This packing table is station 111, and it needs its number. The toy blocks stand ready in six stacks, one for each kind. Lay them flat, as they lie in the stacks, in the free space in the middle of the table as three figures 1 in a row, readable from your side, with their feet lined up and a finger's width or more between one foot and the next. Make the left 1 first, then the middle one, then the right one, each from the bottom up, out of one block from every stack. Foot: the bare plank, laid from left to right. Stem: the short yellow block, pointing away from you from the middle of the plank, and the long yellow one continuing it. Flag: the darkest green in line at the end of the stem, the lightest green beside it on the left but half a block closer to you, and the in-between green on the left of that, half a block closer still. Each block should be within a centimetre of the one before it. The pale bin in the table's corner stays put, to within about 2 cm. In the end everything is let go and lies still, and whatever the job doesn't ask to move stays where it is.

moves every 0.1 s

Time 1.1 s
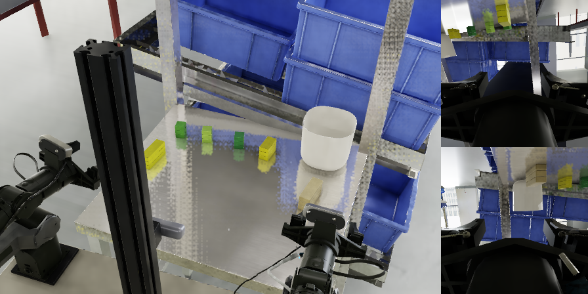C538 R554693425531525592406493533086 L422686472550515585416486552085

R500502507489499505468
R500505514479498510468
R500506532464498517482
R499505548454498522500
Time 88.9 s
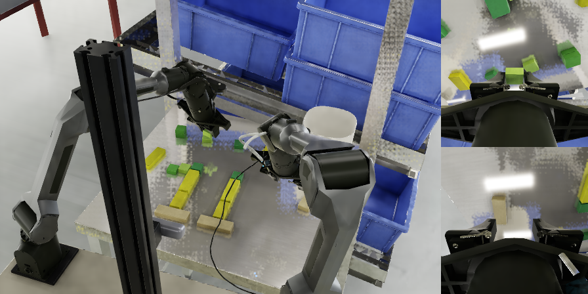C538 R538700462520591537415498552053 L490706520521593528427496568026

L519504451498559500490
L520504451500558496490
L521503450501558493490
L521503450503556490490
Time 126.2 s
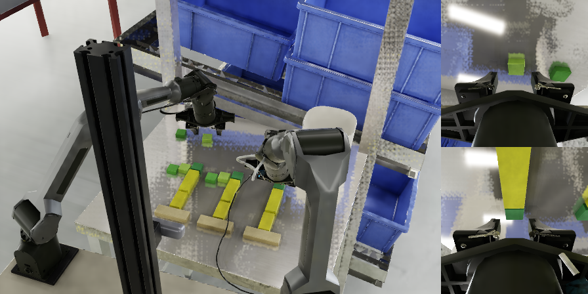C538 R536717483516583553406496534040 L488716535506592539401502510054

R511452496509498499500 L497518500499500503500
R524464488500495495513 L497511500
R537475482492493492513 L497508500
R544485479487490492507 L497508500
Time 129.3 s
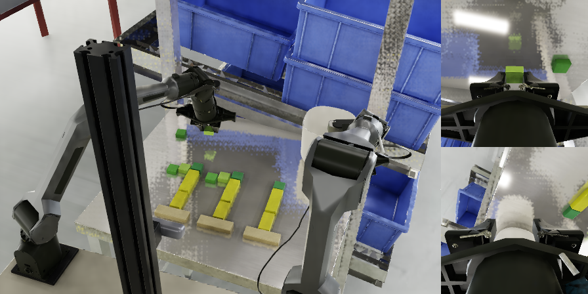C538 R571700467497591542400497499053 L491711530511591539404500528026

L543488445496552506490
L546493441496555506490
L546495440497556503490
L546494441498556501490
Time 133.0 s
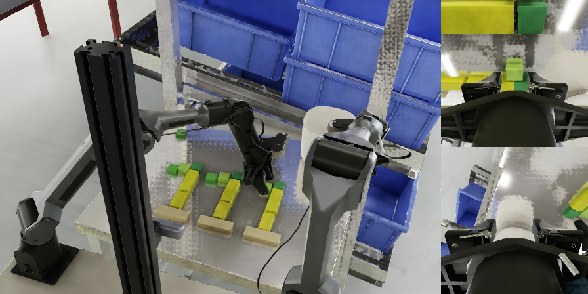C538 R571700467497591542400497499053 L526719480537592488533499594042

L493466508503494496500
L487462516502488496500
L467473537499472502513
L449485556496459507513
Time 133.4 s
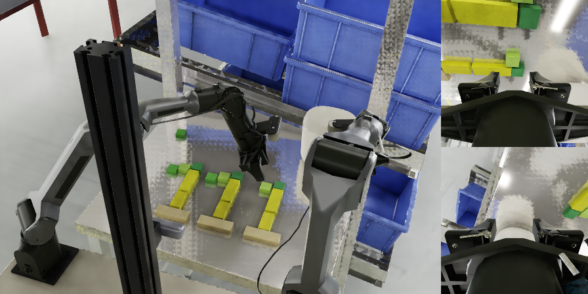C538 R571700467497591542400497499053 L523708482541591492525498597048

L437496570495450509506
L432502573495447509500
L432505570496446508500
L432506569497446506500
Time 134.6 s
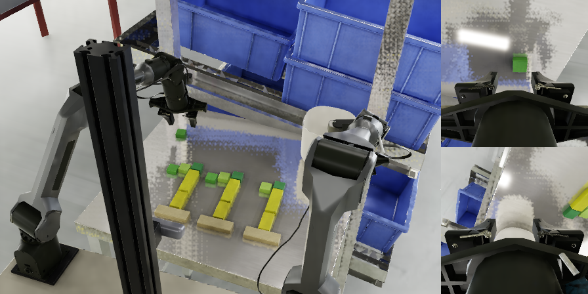C538 R571700467497591542400497499053 L470711539509596526403503523054

L491504509503498503500
L492503509503499503500
L492503509503499504500
L492503508503499504500
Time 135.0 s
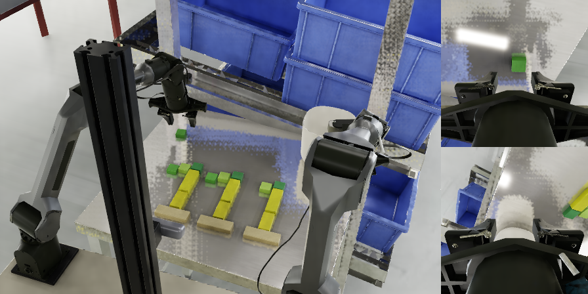C538 R571700467497591542400497499053 L469712539508596526402502522054

L493503507503499503500
L496502505
L498502502
L498503500
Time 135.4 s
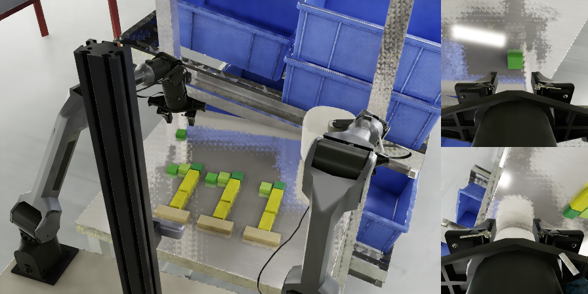C538 R571700467497591542400497499053 L468712541507595529402500522054

L498503499
L499502499
hold
hold
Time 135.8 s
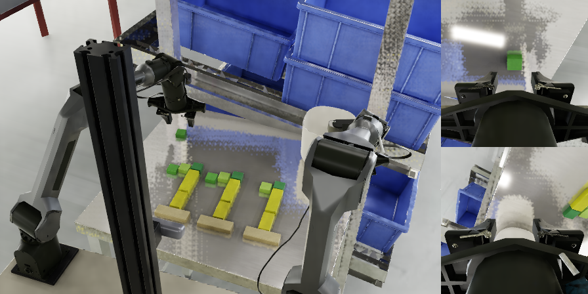C538 R571700467497591542400497499053 L468712541506596529402500522054

hold
L500510500
L501520500
L501525501
L501526501
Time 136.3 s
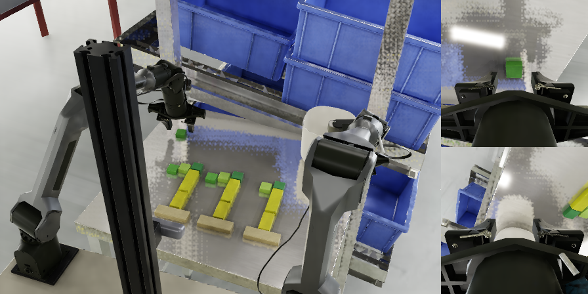C538 R571700467497591542400497499053 L468718541506596528402500521054

L500516501
L501507501
hold
hold
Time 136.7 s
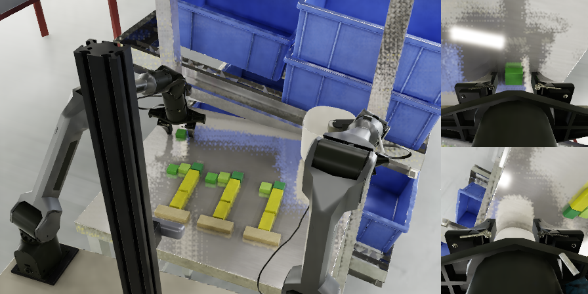C538 R571700467497591542400497499053 L468721541506596528402500521054

hold
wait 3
L500499500500501500461
L500499500500501500461
L500499500500500500476
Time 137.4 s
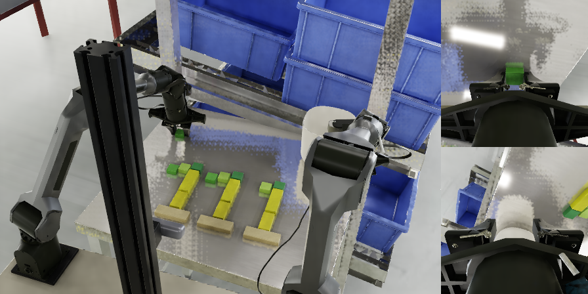C538 R571700467497591542400497499053 L468721541506596529402500521027

L500500500500500500489
L500499500500500500490
L500499500500500500490
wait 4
L500487500502500498490
L500474500504500497490
L507466493504506497490
L513464486504511498490
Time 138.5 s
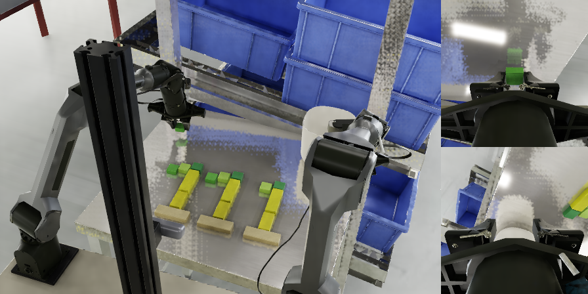C538 R571700467497591542400497499053 L468714541509594532403501524026

L528473465501527501490
L543483445498540504490
L554492432497549506490
L557497429497552506490
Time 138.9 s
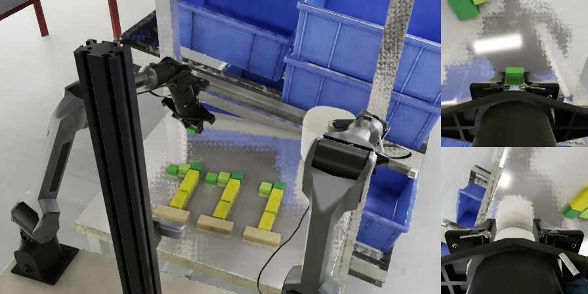C538 R571700467497591542400497499053 L481708526517595526421498561026

L556500429497553505490
L554501429498553504490
L555499430499554501490
L556498430500554499490
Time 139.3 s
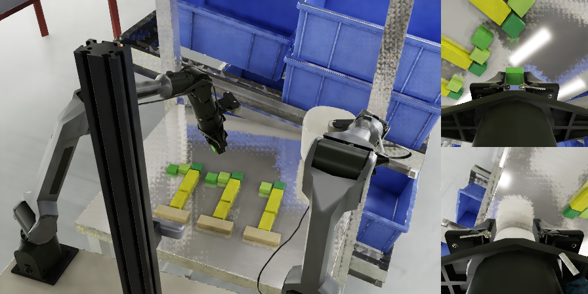C538 R571700467497591542400497499053 L497708504525596512470496595026

L557500430501554497490
L556502428501554497490
L544508442499542497490
L532512455498531498490
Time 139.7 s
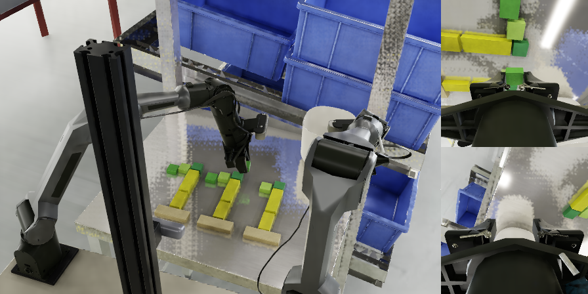C538 R571700467497591542400497499053 L513709486530595500524493597026

L517519473496516500490
L509523484495507502490
L505523489494503503490
L505521490494501503490
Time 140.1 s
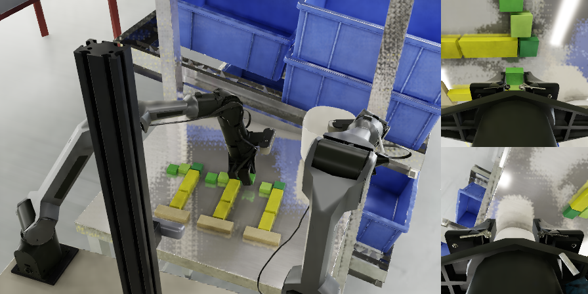C538 R571700467497591542400497499053 L515716483527596495532495594026

L507517489495501500490
L509514487495500498490
L509508487495500497490
L507505487496501498490
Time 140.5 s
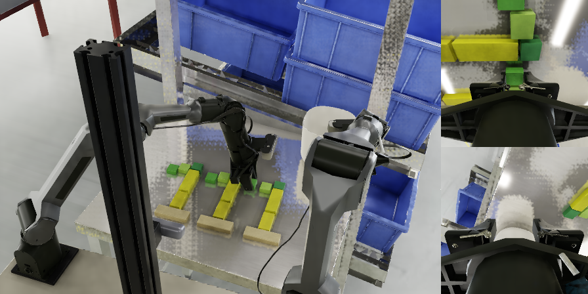C538 R571700467497591542400497499053 L516720483527596495532496595026

L505504488496501499490
L504503489496501499490
L504503489496501499490
L504502489496500499490
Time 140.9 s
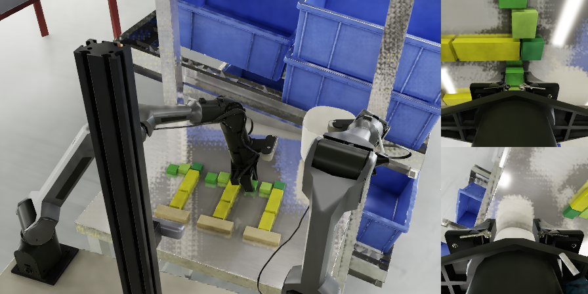C538 R571700467497591542400497499053 L517720482527596493533497594026

L503501491497500499490
L502501494
L500501497
hold
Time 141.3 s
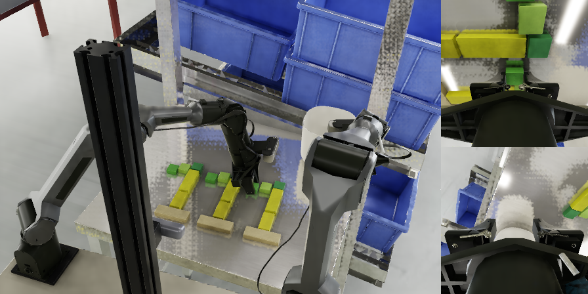C538 R571700467497591542400497499053 L517721480528596491533499594026

hold
hold
hold
hold
L500498500500500500517
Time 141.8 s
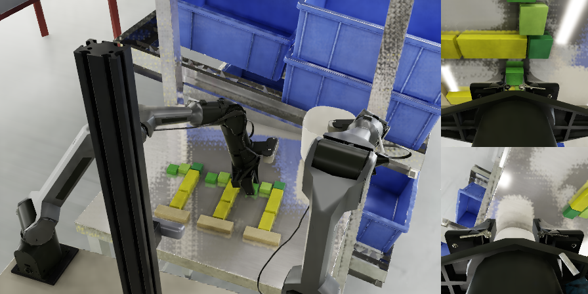C538 R571700467497591542400497499053 L517721480528596491533499595028

L500497501500500500517
L501481501501500497511
L501464501503500494500
L491453504504496493500
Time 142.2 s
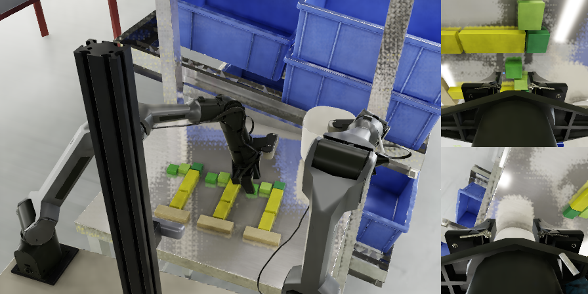C538 R571700467497591542400497499053 L517716480531595493533497594041

L481450508503491494500
L455462520501477497513
L434474532499465499513
L419486541498457500506
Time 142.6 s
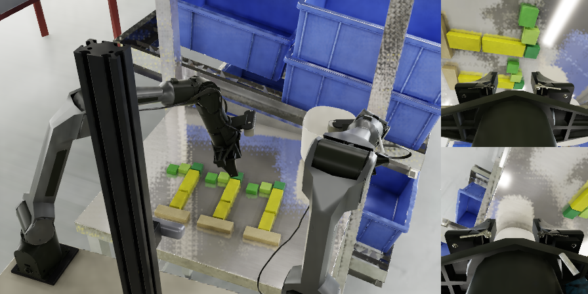C538 R571700467497591542400497499053 L506704482534594499515496599054

L416492544499455500500
L416496543500454498500
L416498543500453497500
L416499542501452495500
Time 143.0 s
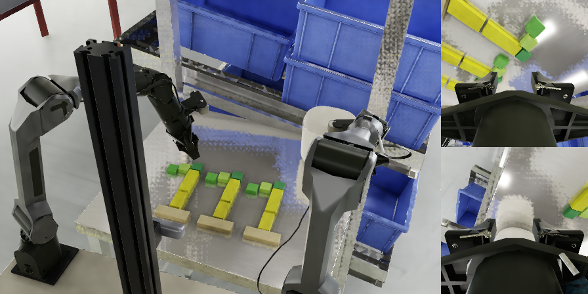C538 R571700467497591542400497499053 L475699496532593516458499591054

L416500542502452494500
L434502535503462495500
L453503528503472496500
L476505518503486499500
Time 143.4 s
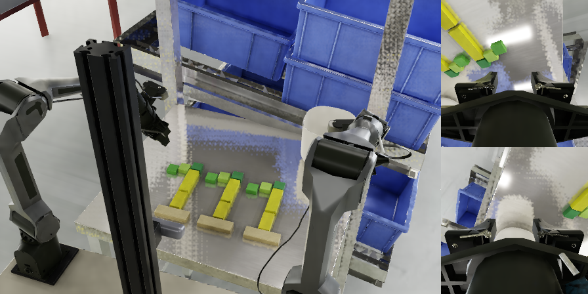C538 R571700467497591542400497499053 L454698504529591530425502566054

L489506513502494501500
L495506510502498502500
L497507509
L497507509
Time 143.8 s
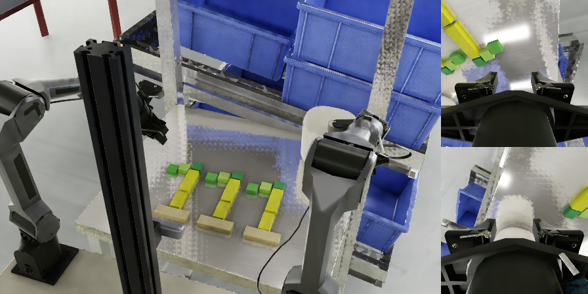C538 R571700467497591542400497499053 L453698505528590532423502564054

L497507509
L497507507
L498506505
L499505503
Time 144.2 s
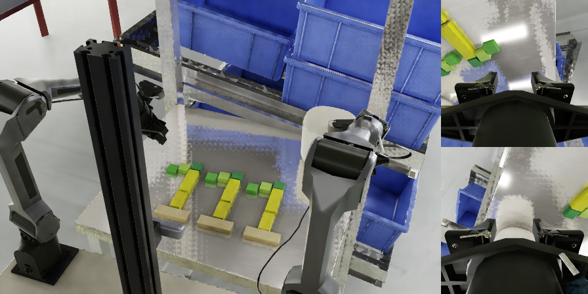C538 R571700467497591542400497499053 L453699506527591533423500564054

L500502501
hold
hold
hold
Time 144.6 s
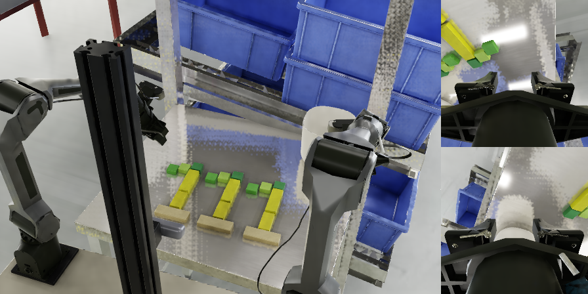C538 R571700467497591542400497499053 L453699507526591533423500564054

hold
hold
hold
hold
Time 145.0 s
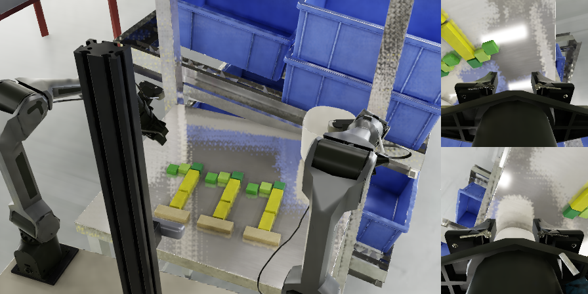C538 R571700467497591542400497499053 L453699507526591533423500564054

hold
hold
hold
hold
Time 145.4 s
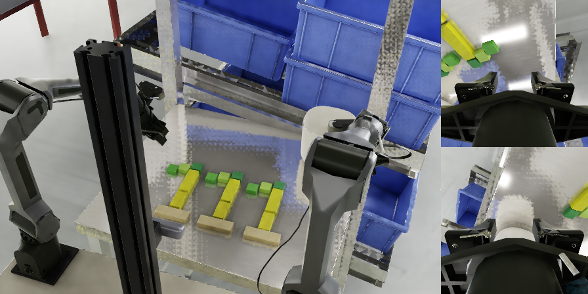C538 R571700467497591542400497499053 L453699507526591533423500564054

done
